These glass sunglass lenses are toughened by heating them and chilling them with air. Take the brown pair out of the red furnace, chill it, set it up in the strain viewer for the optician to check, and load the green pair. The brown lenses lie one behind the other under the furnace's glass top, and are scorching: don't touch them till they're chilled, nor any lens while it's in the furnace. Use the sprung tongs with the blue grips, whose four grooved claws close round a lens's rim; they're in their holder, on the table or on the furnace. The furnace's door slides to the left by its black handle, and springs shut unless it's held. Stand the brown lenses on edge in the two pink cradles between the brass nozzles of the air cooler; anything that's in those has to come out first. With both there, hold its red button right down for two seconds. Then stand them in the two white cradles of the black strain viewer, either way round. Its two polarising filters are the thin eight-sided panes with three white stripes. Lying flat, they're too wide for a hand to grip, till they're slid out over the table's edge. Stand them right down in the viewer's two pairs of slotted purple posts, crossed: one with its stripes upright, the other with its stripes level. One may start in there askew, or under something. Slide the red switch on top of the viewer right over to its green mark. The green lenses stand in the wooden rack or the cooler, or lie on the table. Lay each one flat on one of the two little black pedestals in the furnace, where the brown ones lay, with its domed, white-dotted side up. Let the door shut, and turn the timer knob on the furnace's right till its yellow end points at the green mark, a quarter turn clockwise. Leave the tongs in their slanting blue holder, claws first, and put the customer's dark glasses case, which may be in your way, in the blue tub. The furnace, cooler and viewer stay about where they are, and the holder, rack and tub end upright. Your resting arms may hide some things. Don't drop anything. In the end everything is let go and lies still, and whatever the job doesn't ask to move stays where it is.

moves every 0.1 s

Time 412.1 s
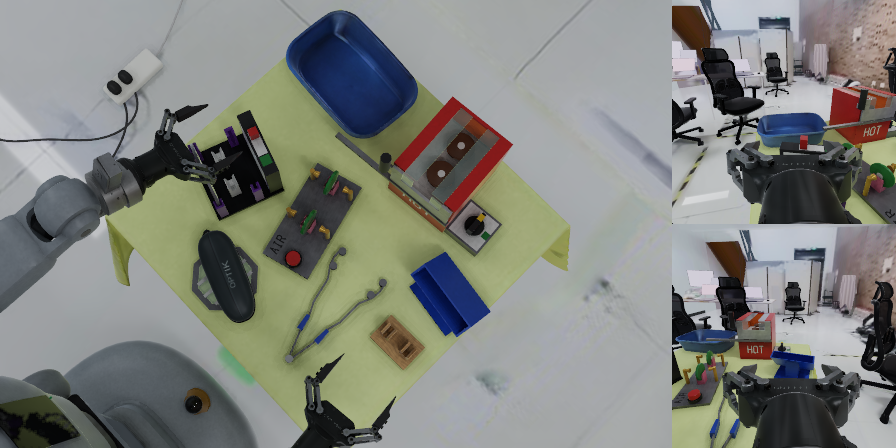C577 R514820270561525575577500437102e412799142 L454821372578528556558501419102e325814273

L499499491492497501500
L498498481485493502500
L501489477484492500500e505502503
L502489477483492500500e476491548
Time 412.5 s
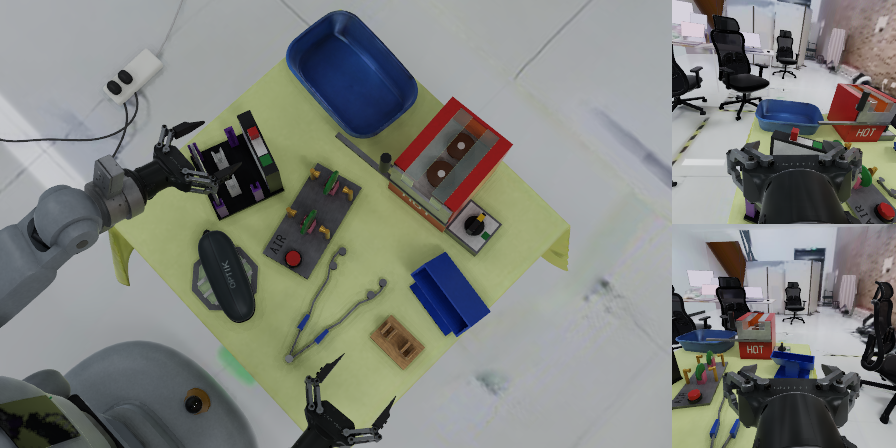C577 R514820270561525575577500437102e412799142 L453821365572542556566485427102e327815273

L500492477484493502500
L499494475484493503500e486487558
L500493474484494502500e503494539
L500492477484493501500
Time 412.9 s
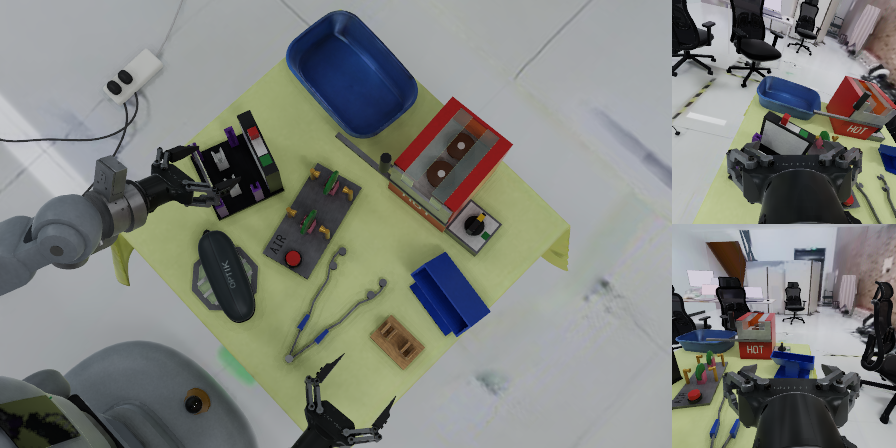C577 R514820270561525575577500437102e412799142 L452821355563558551575470441102e324811293

L501494478484493501500
L502496476483493501500e529509504
L500497478484492501500e528507505
L501498478484492501500
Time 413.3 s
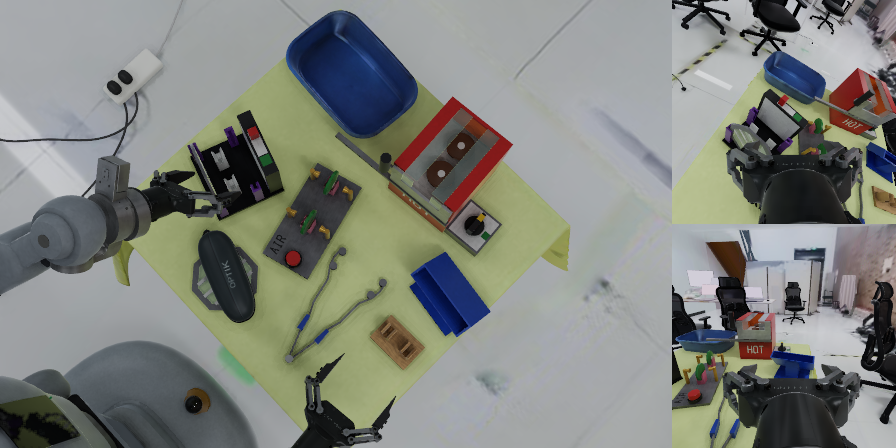C577 R514820270561525575577500437102e412799142 L451820346556572542582460459102e333813297

L501501477483493501500
L501501478483492501500e480460591
L497504481484492502500e471441610
L494509482484492504500e483446581
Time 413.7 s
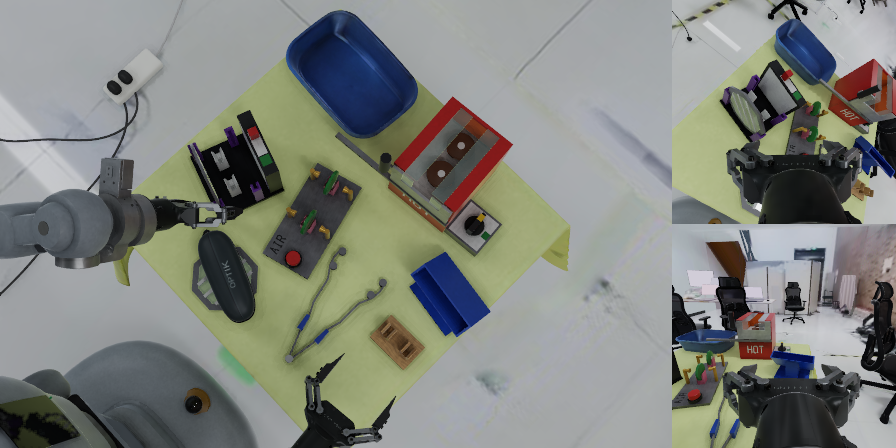C577 R514820270561525575577500437102e412799142 L451822335551581527586452481102e332803320

L496511481484492504500
L498510479483493502500
L498512479483492502500
L498513482483491502500e500492509
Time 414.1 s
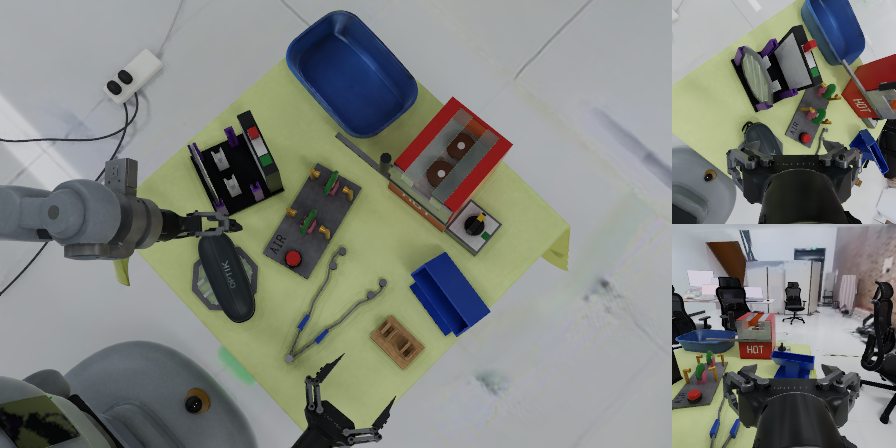C577 R514820270561525575577500437102e412799142 L450826326546588510588453503102e332796329

L498514480483492503500e498493507
L498514481483492503500
L499513481484493502500
L499512484487493501500e493495503
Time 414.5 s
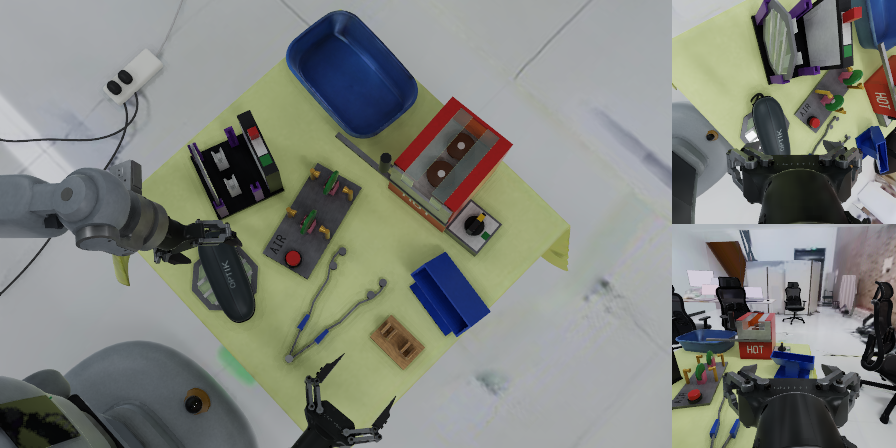C577 R514820270561525575577500437102e412799142 L450831317543590494588459523102e332796329

L499510487489494501500e492489509
L498506496495497501500
L500504496496498501500
L499505494495497501500e496491507
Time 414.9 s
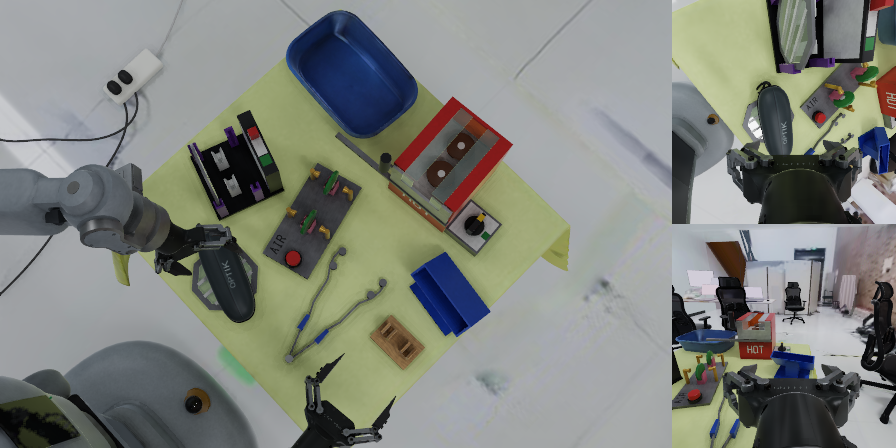C577 R514820270561525575577500437102e412799142 L450834313543589487587463531102e330793331

L499505493494497501500e495490508
L498505496496498501500
L500505495495498501500
L499505494495497501500
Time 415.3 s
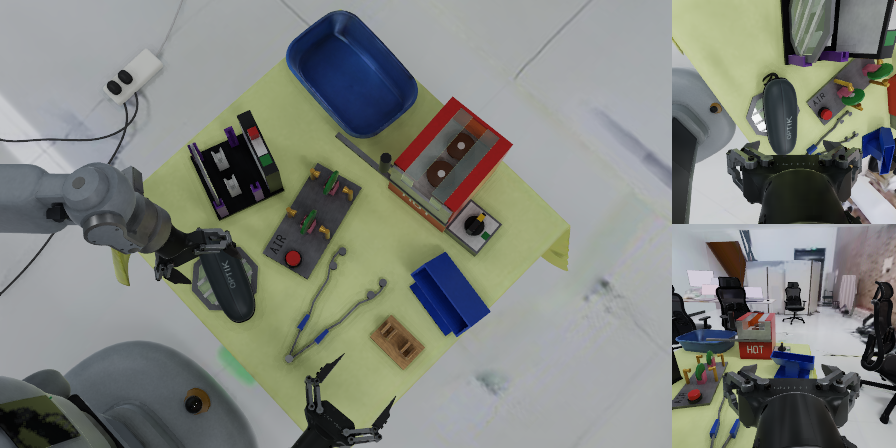C577 R514820270561525575577500437102e412799142 L449835311542589482587466537102e329792332

L500504495496497500500
L500502496
Le499497502
Le500497503
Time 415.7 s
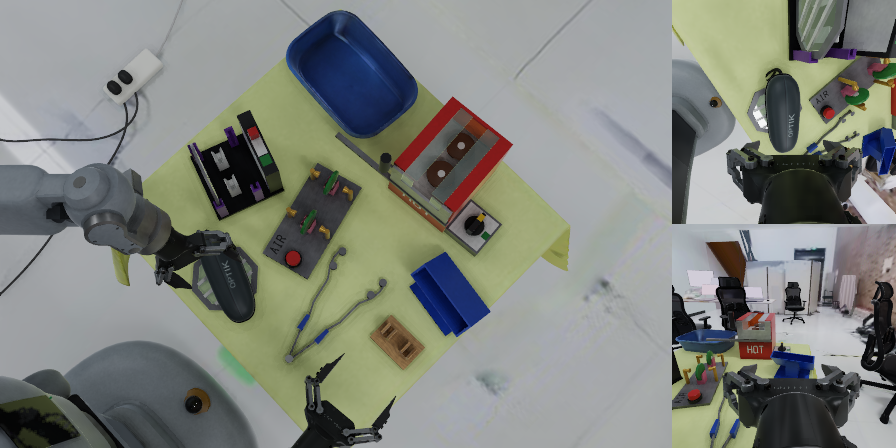C577 R514820270561525575577500437102e412799142 L449836309543588480586467539102e328792332

hold
hold
hold
L497513508
L494523514
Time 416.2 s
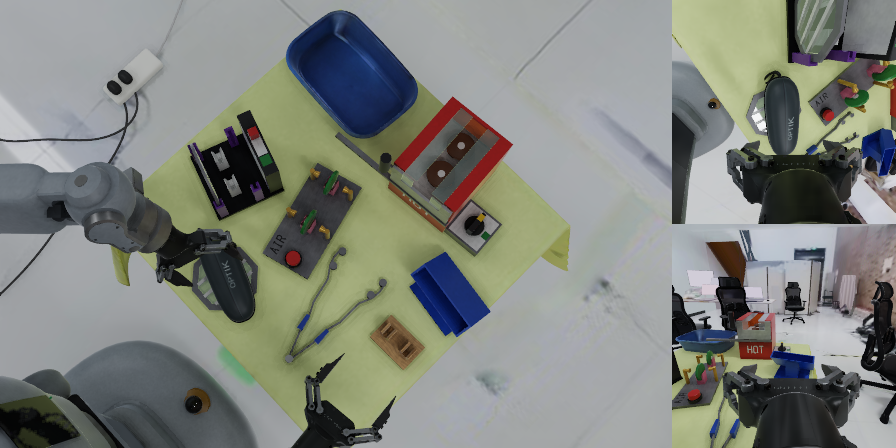C577 R514820270561525575577500437102e412799142 L449839311543588480586466539102e327791332

L493521512
L499517505
L503517501
L502519499e503512489
